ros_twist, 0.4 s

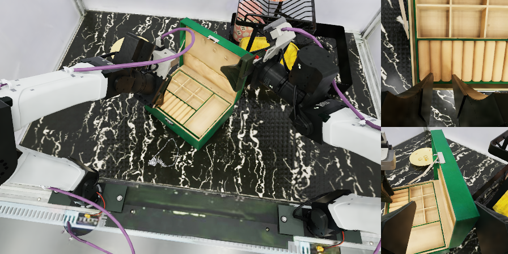R 328 -54 218, 71 71 -7, 70 -71 -6, 80. L 288 159 78, 51 -33 -79, -54 -84 -1, 27. Camera -121 8 679, 47 6 -88, 12 -99 0

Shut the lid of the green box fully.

right_twist: {linear: {x: -0.090, y: 0.065, z: -0.024}, angular: {x: -0.63, y: -0.44, z: 0.12}}
right_gripper: {position: 0.080}
left_twist: {linear: {x: 0.057, y: 0.126, z: 0.057}, angular: {x: -0.67, y: 0.23, z: 0.85}}
left_gripper: {position: 0.027}
